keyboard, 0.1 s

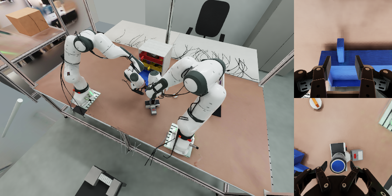R 53 981 689, 0 100 -1, 2 -1 -100, 85. L -16 985 849, 24 87 44, -88 -1 48, 45. Camera 1069, 0 81 59, 100 0 0

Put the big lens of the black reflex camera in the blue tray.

-
